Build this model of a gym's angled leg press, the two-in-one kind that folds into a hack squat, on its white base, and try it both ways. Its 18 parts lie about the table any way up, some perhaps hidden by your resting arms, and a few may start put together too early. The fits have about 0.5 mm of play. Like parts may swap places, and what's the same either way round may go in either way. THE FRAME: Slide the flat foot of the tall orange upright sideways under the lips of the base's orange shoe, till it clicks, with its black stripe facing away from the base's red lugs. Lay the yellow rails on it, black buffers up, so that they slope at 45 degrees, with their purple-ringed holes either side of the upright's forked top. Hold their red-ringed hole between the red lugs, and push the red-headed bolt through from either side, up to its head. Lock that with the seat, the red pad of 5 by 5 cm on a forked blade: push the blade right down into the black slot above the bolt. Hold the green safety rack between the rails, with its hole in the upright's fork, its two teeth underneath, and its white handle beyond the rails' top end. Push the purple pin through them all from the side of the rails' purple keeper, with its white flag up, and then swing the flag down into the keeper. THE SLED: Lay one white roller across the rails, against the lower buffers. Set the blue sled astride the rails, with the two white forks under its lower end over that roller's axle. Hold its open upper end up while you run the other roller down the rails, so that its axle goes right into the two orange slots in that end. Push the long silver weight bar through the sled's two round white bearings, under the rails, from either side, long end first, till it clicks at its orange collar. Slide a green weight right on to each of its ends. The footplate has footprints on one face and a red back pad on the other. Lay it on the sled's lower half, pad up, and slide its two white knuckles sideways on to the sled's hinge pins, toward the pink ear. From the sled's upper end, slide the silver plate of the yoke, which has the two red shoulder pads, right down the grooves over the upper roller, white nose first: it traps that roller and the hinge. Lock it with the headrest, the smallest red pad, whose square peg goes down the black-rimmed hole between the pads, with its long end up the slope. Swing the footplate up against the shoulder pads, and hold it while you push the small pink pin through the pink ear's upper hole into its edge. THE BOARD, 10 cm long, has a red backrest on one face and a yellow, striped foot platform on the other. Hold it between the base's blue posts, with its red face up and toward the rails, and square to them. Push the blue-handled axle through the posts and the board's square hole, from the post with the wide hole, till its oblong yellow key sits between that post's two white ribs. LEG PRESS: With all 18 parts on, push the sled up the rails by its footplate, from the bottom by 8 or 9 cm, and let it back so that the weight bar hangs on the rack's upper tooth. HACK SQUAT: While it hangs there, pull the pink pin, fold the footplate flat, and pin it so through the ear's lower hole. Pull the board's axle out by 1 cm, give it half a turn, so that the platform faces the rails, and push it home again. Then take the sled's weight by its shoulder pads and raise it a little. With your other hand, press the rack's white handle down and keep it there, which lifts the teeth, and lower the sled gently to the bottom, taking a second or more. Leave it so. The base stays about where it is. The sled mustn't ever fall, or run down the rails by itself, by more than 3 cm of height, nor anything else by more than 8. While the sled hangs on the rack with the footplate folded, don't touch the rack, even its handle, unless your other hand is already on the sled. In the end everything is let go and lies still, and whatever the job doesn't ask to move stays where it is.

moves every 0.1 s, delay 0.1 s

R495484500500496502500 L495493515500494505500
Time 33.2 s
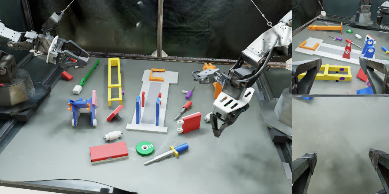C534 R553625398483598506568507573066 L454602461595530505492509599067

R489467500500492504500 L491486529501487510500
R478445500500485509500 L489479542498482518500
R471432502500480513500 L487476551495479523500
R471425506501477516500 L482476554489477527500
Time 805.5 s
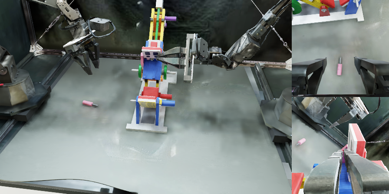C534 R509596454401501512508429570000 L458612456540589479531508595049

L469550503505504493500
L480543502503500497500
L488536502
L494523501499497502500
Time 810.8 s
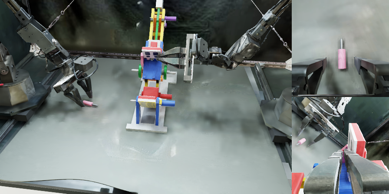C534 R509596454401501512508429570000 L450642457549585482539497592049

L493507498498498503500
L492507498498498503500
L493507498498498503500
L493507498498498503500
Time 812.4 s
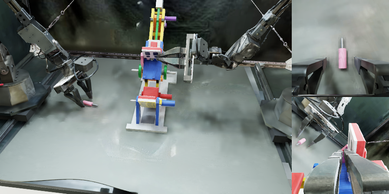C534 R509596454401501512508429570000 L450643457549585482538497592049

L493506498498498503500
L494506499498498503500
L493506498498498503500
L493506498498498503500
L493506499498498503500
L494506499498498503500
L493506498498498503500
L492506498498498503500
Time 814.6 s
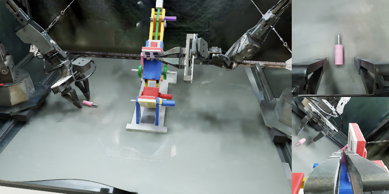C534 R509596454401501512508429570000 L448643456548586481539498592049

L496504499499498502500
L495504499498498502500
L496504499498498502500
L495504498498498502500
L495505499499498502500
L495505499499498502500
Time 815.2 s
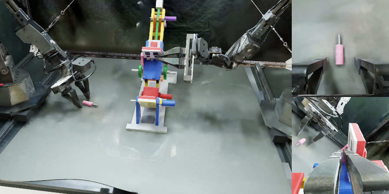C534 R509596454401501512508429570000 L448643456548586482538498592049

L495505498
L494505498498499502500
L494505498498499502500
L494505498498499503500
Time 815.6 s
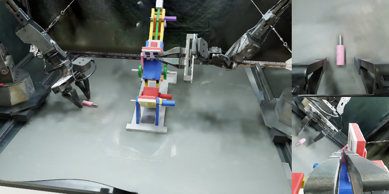C534 R509596454401501512508429570000 L448643457549585482538497592049

L493505498498498503500
L494505499498498503500
L495505499498498502500
L494505499498498502500
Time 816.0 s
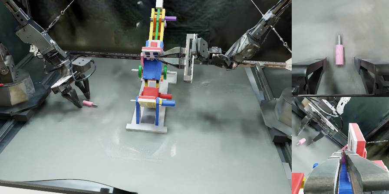C534 R509596454401501512508429570000 L448643456548586482539498592049

L495505499498498502500
L494505499499498503460
L494505499499498503460
L494505498499498503466
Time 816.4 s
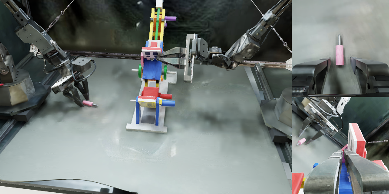C534 R509596454401501512508429570000 L448643456549586482539498592025

L494505498498499502485
L494505498498499502488
L495505498498498502488
L494505499498498503488
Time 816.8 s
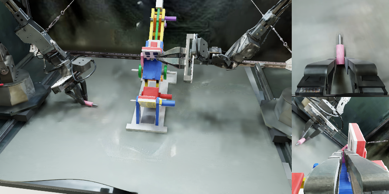C534 R509596454401501512508429570000 L448643456549585482539498592013

L494506499498498503490
L494506499499498503490
L494505499499498502490
L494506498498499503490
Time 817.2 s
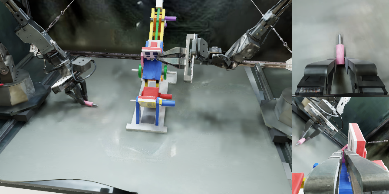C534 R509596454401501512508429570000 L448643457549585482538498592013

L494505498498499503490
L494505498498499503490
L495505499498498502490
L495505499498498502490
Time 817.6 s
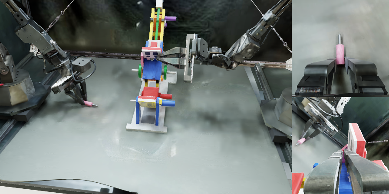C534 R509596454401501512508429570000 L448643456548586482539498592013

L494505499498498502490
L494505499498498503490
L494505499499498503490
L494506499499498503490
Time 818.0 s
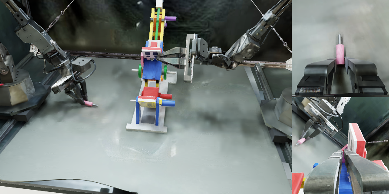C534 R509596454401501512508429570000 L448643456548586481539498592013

L495505499498498502490
L495505498498498502490
L494505497498498502490
L494505498498498503490
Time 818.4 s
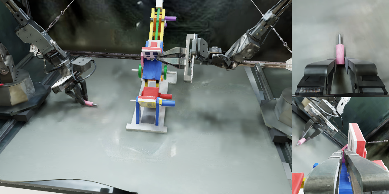C534 R509596454401501512508429570000 L448643457549585482538498592013

L494506498499499503490
L494505498499499503490
L494505498498498502490
L494505498498499502490
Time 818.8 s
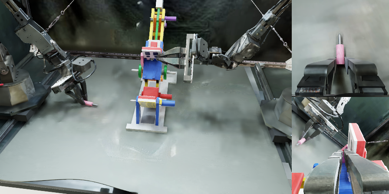C534 R509596454401501512508429570000 L448643457549586482538498592013

L494505498498499503490
L494505498498498503490
L494505498499498502490
L495505499499498502490
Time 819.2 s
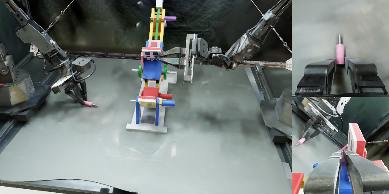C534 R509596454401501512508429570000 L448643456548586482538498592013

L495505499499498502490
L494505498498499503490
L494505498498499503490
L494505498498499503490
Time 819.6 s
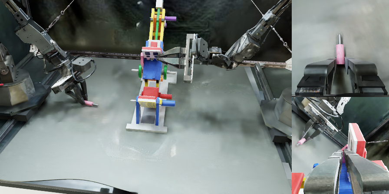C534 R509596454401501512508429570000 L448643457548586482538498592013

L495505498498499502490
L495505498498498502490
L495505499498498502490
L495505499498498502490
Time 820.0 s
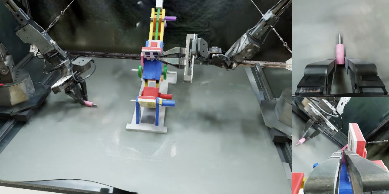C534 R509596454401501512508429570000 L448643456549585482539498592013

L495497499499498502490
L497489499
L504476497495498501490
L511467495491499502490
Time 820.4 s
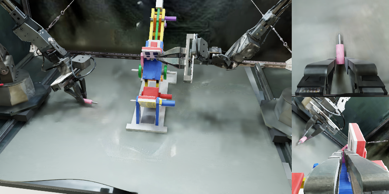C534 R509596454401501512508429570000 L448640456549585482536500593013

L519458500481494507490
L524453506474489512490
L530448514468487513490
L535446517464488511490
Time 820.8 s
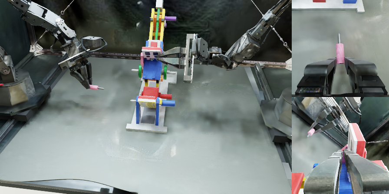C534 R509596454401501512508429570000 L455624456544583465526525593013

L538446522464490508490
L539446525466492505490
L539459519475495503490
L538472512483497501490
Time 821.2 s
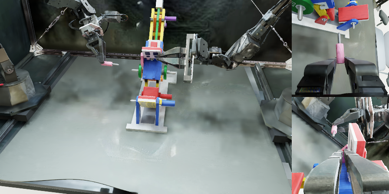C534 R509596454401501512508429570000 L468605464541569440511561578013

L530486504490498500490
L523493499495499500490
L519497497497499500490
L518499496
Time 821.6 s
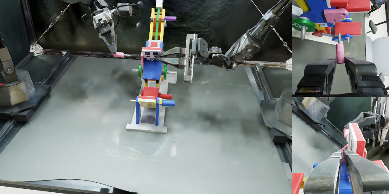C534 R509596454401501512508429570000 L477600466541564435509568572013

L513499498
L508499498
L505499499
L504499499
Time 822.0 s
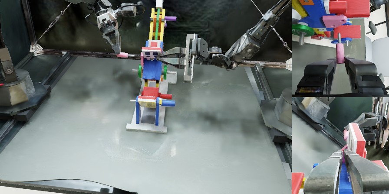C534 R509596454401501512508429570000 L479600466541564435509569572013

L504499499
L504500499
L504499499
L504500499
L504500499
L504500499
L504499499
L504499499
L503499499
L503499499
L503499499
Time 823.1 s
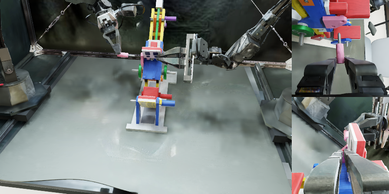C534 R509596454401501512508429570000 L480600465541563434509569572013

L502500499
hold
hold
hold
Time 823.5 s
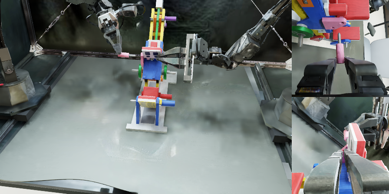C534 R509596454401501512508429570000 L480600465542562434508570571013

hold
L502500500499501500504
L505500500
L506500499499502499500
L506499498
L504499498
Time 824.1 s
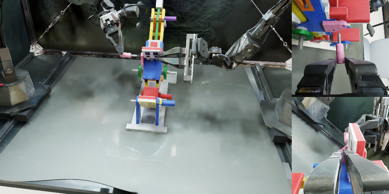C534 R509596454401501512508429570000 L482600465541562433509571570013

L502499499
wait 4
L499498500
L499497500499501499500
hold
